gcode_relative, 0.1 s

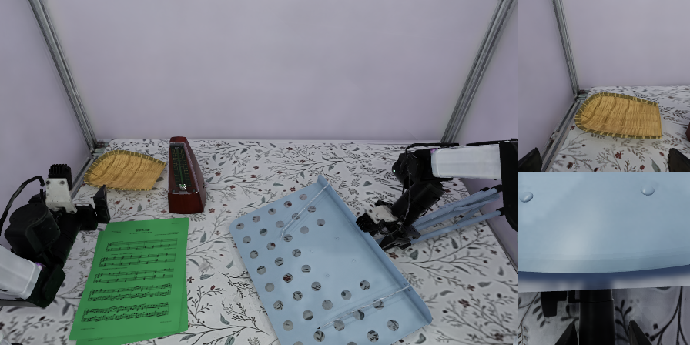R 339 -247 24, -18 53 -83, 92 39 5, 40. L 376 413 152, 99 11 -3, 11 -99 -9, 94. Camera -165 8 671, 76 2 -65, 2 -100 -1

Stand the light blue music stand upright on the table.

T1 G91 G1 X0.6 Y0.1 Z0.1 A0.1 B-0.1 C-0.1 S34.9
